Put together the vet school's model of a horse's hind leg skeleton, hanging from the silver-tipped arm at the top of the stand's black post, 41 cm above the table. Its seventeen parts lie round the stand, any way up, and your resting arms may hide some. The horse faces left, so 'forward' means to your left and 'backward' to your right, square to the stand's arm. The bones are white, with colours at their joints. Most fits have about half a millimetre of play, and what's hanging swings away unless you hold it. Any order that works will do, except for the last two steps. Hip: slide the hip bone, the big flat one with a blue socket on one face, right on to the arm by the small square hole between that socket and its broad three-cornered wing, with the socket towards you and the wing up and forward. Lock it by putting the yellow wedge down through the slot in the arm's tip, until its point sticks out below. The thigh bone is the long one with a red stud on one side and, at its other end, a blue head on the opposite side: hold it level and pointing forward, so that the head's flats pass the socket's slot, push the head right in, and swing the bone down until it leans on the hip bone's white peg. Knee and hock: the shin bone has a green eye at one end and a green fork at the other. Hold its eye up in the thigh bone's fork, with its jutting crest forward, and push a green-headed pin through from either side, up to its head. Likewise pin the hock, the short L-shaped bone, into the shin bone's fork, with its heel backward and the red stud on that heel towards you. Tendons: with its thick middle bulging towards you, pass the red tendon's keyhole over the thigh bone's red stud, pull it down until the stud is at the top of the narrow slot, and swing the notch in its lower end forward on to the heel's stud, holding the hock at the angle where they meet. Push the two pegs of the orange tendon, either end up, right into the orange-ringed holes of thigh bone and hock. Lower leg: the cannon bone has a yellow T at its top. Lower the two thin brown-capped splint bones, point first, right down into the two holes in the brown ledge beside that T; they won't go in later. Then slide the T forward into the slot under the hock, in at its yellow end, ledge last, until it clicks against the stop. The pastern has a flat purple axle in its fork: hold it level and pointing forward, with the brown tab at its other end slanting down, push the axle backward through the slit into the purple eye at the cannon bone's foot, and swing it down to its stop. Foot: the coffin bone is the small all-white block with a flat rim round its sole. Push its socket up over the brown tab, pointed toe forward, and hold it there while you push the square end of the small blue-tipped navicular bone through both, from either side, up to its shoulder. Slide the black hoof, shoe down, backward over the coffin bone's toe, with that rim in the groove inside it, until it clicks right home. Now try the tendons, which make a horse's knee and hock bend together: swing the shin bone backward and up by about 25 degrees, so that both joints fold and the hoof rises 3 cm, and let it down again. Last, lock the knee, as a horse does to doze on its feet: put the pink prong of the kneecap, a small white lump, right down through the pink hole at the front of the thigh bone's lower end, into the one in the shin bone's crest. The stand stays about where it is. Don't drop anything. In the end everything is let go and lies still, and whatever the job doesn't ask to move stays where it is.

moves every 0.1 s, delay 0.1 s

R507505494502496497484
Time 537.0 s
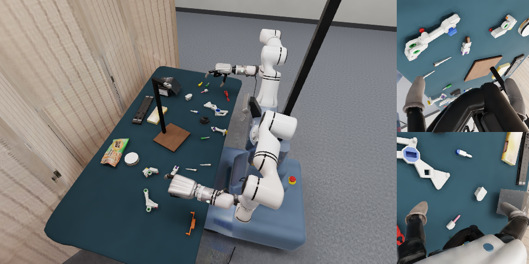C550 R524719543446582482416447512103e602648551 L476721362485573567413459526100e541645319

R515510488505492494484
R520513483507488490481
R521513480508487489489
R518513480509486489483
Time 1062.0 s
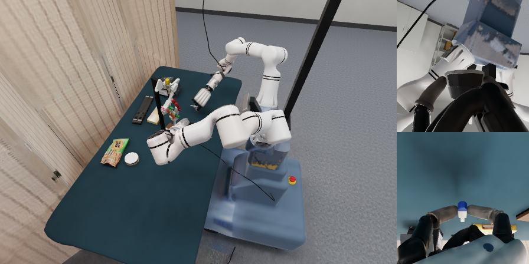C550 R496750515453587516469501405012e553655538 L501677395594534511479529593049e519608349

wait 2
Le503507488
Le506515476
Le507522471
L499502499e506527472
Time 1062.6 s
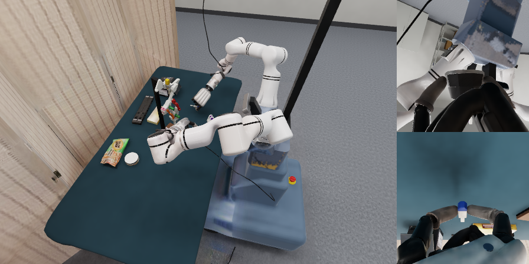C550 R496750515453587516469501405012e553655538 L501677396594534510480528594049e520610344

L498504496498498500490e506531473
L497506492497495498490e506537472
L497507490497494498490e505545472
L496505492497495499490e504548474
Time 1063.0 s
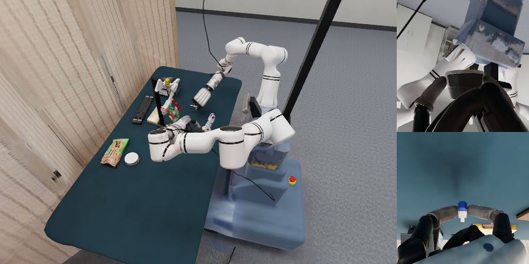C550 R496750515453587516469501405012e553655538 L502676397594534507483527595049e521617339

L495504492498495499490
L493503491498494500490e505539479
L493503491497493500490e505536480
L493503492497494500490
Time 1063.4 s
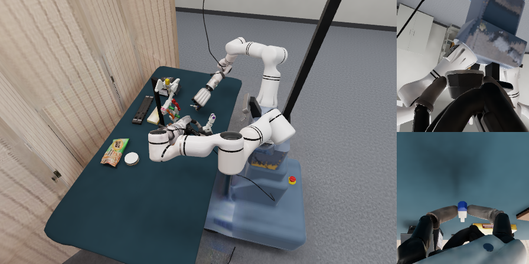C550 R496750515453587516469501405012e553655538 L503676398594533506484527595049e520621337

L492503491497493500490
L493503491498493500490e506525485
L493503491498493500490e506525485
L493504492498493500490
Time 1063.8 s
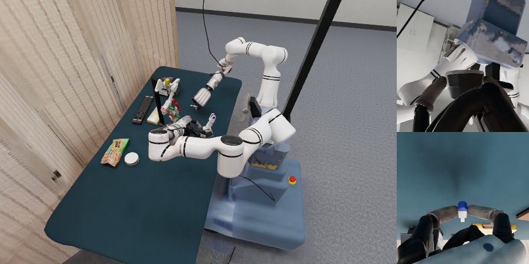C550 R496750515453587516469501405012e553655538 L503676397594533506485527595049e520623336

L492504492498493501490
L494502494498495501490e504512492
L496500497499497500490e502511495
L498501498
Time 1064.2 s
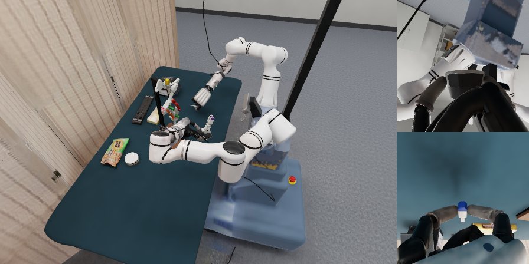C550 R496750515453587516469501405012e553655538 L502677396594534510480529594048e521627333

L498500499
L498500499
hold
hold
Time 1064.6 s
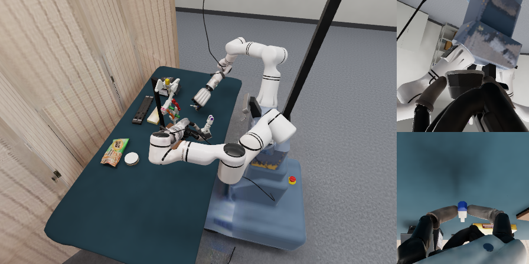C550 R496750515453587516469501405012e553655538 L501677395594534510479529593048e522628333

hold
hold
hold
R498487498504496503493
R496473496507492505493
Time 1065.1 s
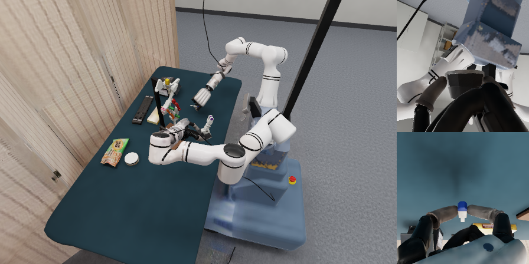C550 R496749515452586517470502405012e553653538 L501677395594534511479529593048e522628333

R494462495509488506493
R495459495511486507493
R496459493511486509493
R497461492510486509493
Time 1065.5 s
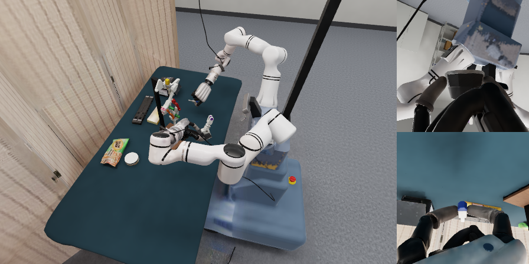C550 R493734512440578518485512402012e550638536 L501677395594534511479529593048e522628333

R498465490510485508493
R497465488511485509493
R498468485510485509493
R499470485510486509493
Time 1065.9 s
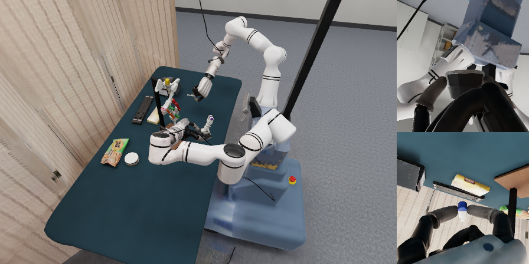C550 R492719507427567514503525403012e549624533 L501677395594534511479529593048e522628333

R499473483510486510493
R499474480510485510493
R500477477509485510493
R500478476509485510493
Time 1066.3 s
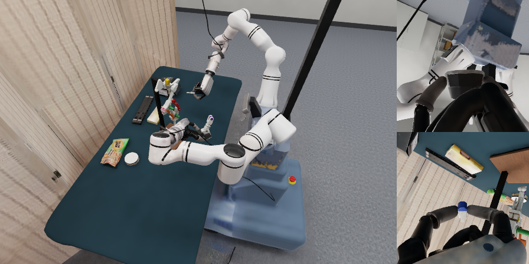C550 R491708499416554506518539410012e551614529 L501677395594534511479529593048e522628333

R500480473509486510493
R499480471509485511493
R501482469508485510493
R501484469508486510493
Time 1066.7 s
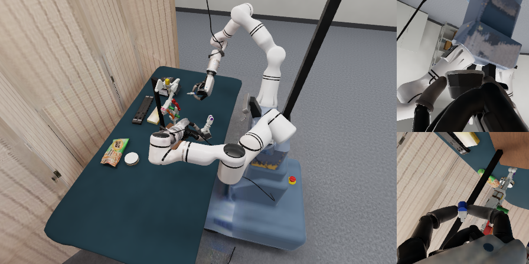C550 R491699488409541494529553420012e552606524 L501677395594534511479529593048e522628333

R501491479505491507493
R501492479505492506493
R501490473507489508493e499489485
R501490475505490507493e499491487
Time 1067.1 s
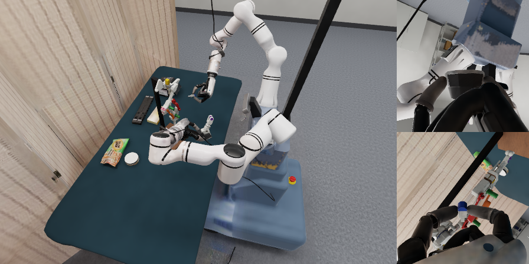C550 R492694477407532483534562430012e553601520 L501677395594534511479529593048e522628333

R501493477504492507493
R501492473505490509493
R502492474504491507493
R502493474505491507493
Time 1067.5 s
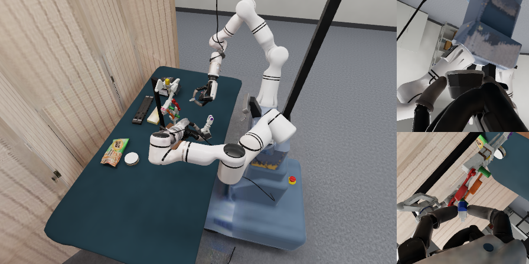C550 R493691466407523472536570438012e553598516 L501677395594534511479529593048e522628333

R503493469506489508493
R504492471505490507493
R504494472505490507493
R504494468505489508493
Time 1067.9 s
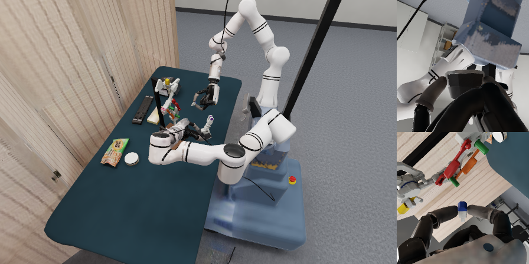C550 R494687455409516461536578448012e553595511 L501677395594534511479529593048e522628333

R505494469504490508493
R506495469504490507493
R506495468505490508493
R507494467504490508493
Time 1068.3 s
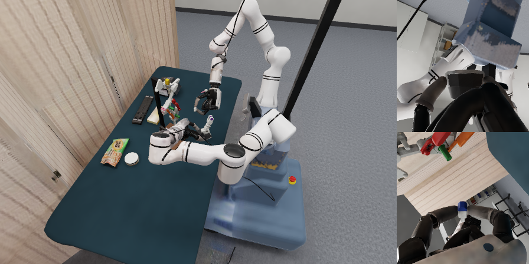C550 R496685442415509449534584458012e553594507 L501677395594534511479529593048e522628333

R507495468504490507493
R507494467504489508493
R508494468504490508493
R505498481503494504493
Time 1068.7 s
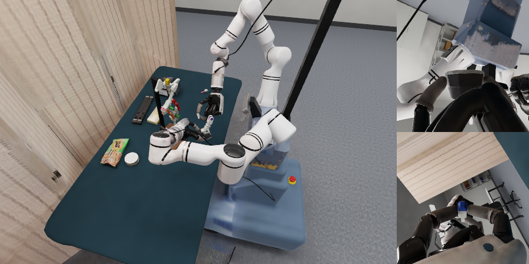C550 R499682429422503437530590467012e553592501 L501677395594534511479529593048e522628333

R504499484502495503493
R504498484503495504493
R505497483502494504493
R504498487502495504493
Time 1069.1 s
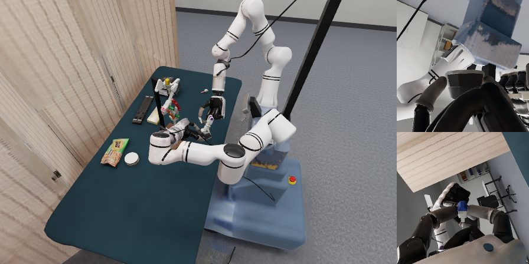C550 R501680422427501432527592472012e553591497 L501677395594534511479529593048e522628333

R503500491502497503493
R503499492
R502499493
R501499493
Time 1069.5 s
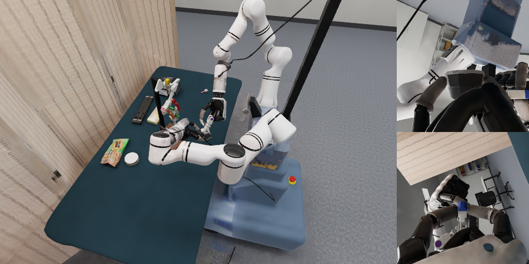C550 R502679418429500429525593474012e553591494 L501677395594534511479529593048e522628333

R501499493
R501499493
R501499495
R500500498
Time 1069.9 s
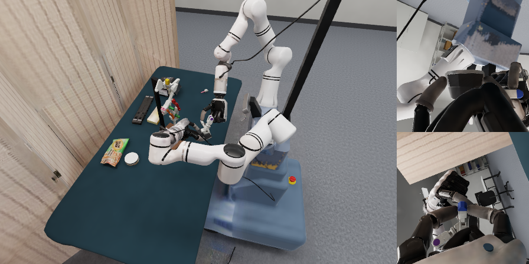C550 R503679415429500429525593474012e553590492 L501677395594534511479529593048e522628333

hold
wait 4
R500500497
R501499495499499500493
R502498493
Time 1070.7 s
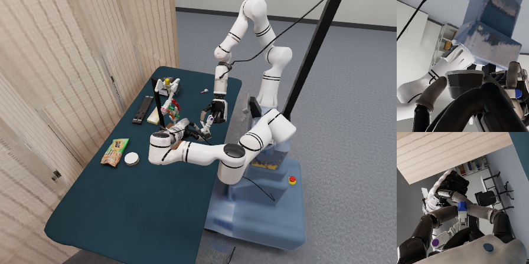C550 R503678414430500429525593475012e553590492 L501677395594534511479529593048e522628333

R501499494
R501499495
R502499495
R502499496
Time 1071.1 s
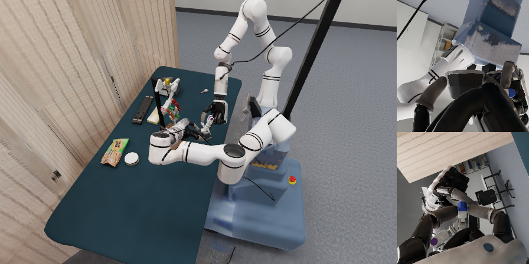C550 R503678412430499429525593474012e553590491 L501677395594534511479529593048e522628333

R502499496
R502499496
R502498496
R502498495
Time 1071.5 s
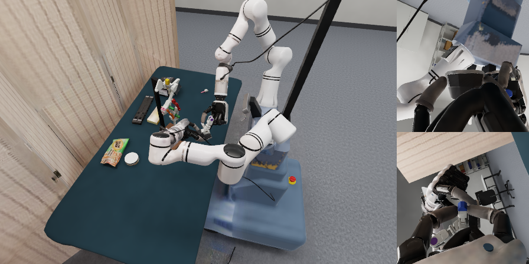C550 R503678411430499429525593474012e553590490 L501678395594534511479530593048e522628333

R501498495
R501498495
R501497495
R501497496 L500499502
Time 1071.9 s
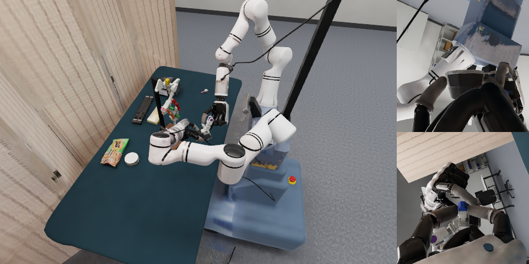C550 R504677410430499429525593474012e553590489 L501678395594534511479530593048e522628333

L501499500
hold
hold
R500499497
R501498495
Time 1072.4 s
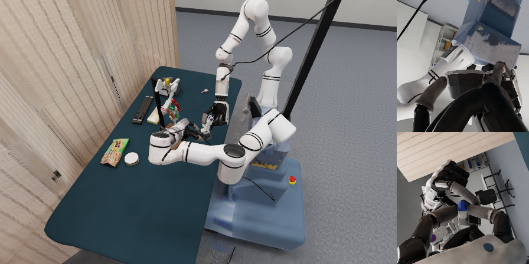C550 R504677409430499429525593474012e554590489 L501677395594534511479529593048e522628333

R501498493
R501498493
R501497493500499501493
R501497492
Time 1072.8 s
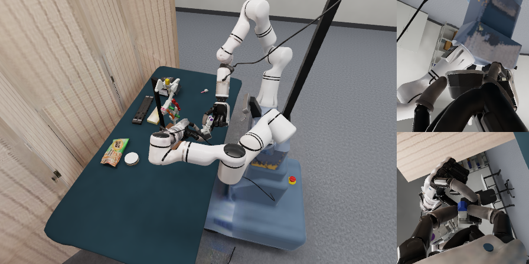C550 R504676407430499429526593474012e554589487 L501677395594534511479530593048e522628333

R500497494 L500499502
R500496495 L499499503
R500496496 L499498504
R500496496 L500498504
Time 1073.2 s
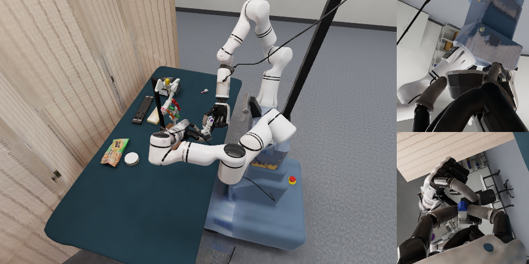C550 R505677406430500429526593475012e554589486 L501678394594534510479530593048e522628332

R500496496 L500498504
R500496496 L500498504
R500496496 L500498504
R500496496 L500498504
R500496496 L500498504
R500496496 L500498504
R500496496 L500498504
R500496496 L500498504
R500496496 L499498504
R501495495501500502493 L499498504
R502494495504500502493 L499498504
R502494495500497502493 L499498505
R501496494495493501493 L499498505
R503497494493500499493 L498498505
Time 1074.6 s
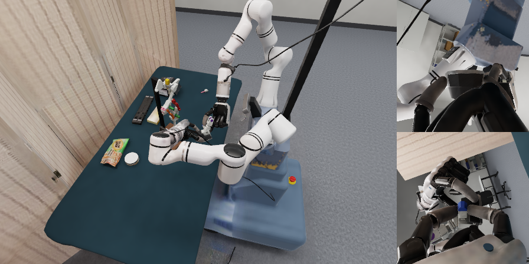C550 R504676406431500428524594477012e556588485 L501678394594534510479531593048e522628333

R505496494494506499493 L499498505
R505494494501505498493 L499498506
R504492495507501497493 L498498506
R502494496505494505493 L499498503
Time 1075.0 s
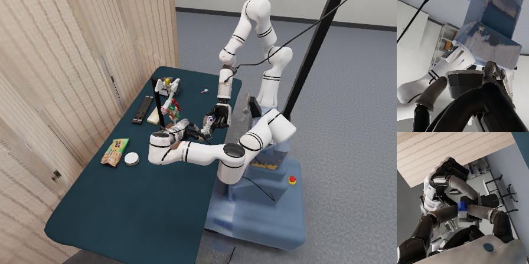C550 R505676405426502433527593473012e555589486 L501678395594534510479530593048e521628333

R500496495500490510493 L499499503
R500498496495494501493 L498499503
R502499495492497492493 L498499503
R503497496495502497493 L499499503
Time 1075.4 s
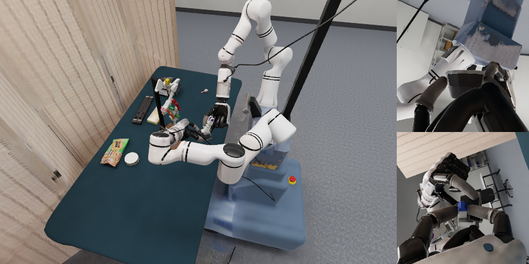C550 R505676405431499427525594475012e555589486 L501678395594534510479530593048e521628333

R504496496499507504493 L499499503
R503495496501503503493 L499499503
R501495496502497500493 L498499503
R500496497501496500493 L499499502
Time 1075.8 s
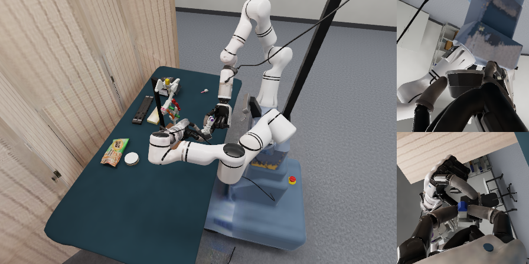C550 R505676405428499431524593473012e555589487 L501678395594533510479530593048e521628333

R500498498 L500500501
R500498498
R499498498
R499497498
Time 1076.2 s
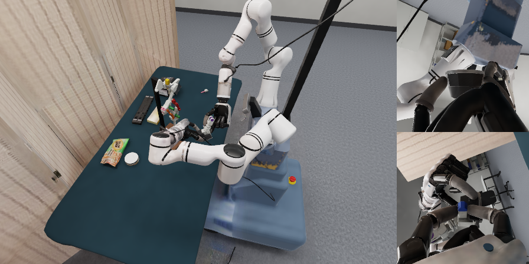C550 R505676405429500429524594475012e555588486 L501678395594533511479530593048e522628333

R500497498
R500497498
R500497498
R500497498
R500497498
R500497498
R500497498
R500497498
R500497498
R500497498
R500497498 L499499501500500500520
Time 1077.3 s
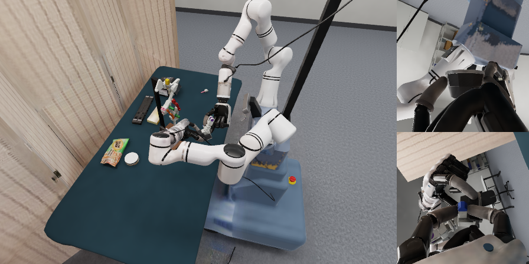C550 R505676405429500429525594475012e555588485 L501678395594533511479530593048e522628333

R500497498 L499499501500500500520
R500498498 L499499501501500500516
L499502499500500501505
L499503499
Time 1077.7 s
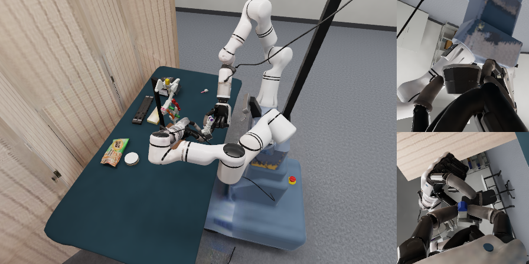C550 R505676405430499429524594475012e555588485 L501677396594533511479529594054e521628333

L499502499
L499501499
L494499499
L488497498
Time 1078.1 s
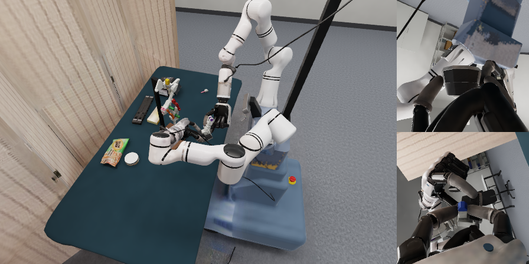C550 R505676405430499429524594474012e555588486 L501677395594534511479529593054e521629333

L485495499
L486494499
L488495500
L494497500
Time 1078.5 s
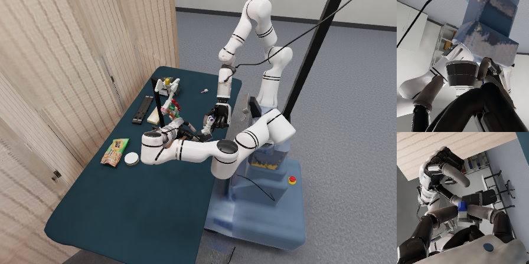C550 R505675405430499429524594474012e555589486 L495675395593534511478529593054e517629337

L495497500
L494497499
L494498500
L495498500
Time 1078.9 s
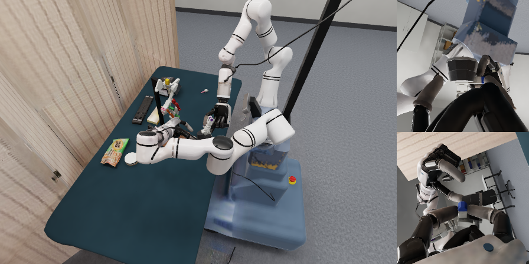C550 R505675405430499429524594474012e555589486 L492674394593534511479529593054e514630341

L494498500
L494498500
L496498500
hold
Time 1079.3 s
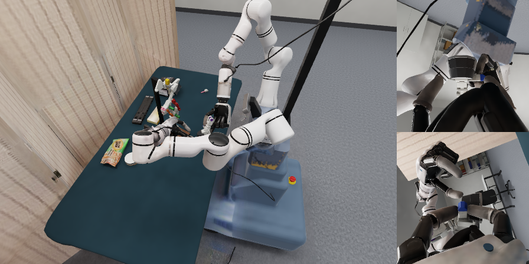C550 R505675405430499429524594474012e555589486 L489673394593534511479529593054e512630344

hold
hold
hold
R506497489500495502493
R513493477500490504493
